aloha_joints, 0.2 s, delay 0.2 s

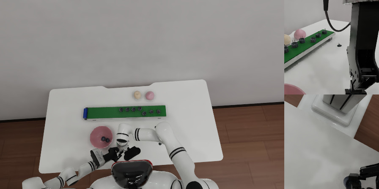R joints 87 120 -149 -56 83 64 230, 227 91 77, -9 15 -99, -47 86 17, 1. L joints -6 -84 165 77 -26 27 -4, 222 98 59, 41 -74 -53, -88 -48 0, 23. Camera 65 -43 1296, 40 -2 -92, -8 -100 -1
[-0.109, -1.461, 2.882, 1.349, -0.448, 0.472, -0.076, 0.38, 1.512, 2.091, -2.607, -0.976, 1.443, 1.112, 4.012, 0.01]

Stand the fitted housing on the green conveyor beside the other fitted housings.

[-0.109, -1.462, 2.882, 1.349, -0.447, 0.472, -0.076, 0.29, 1.525, 2.082, -2.647, -0.969, 1.476, 1.085, 4.010, 0.00]
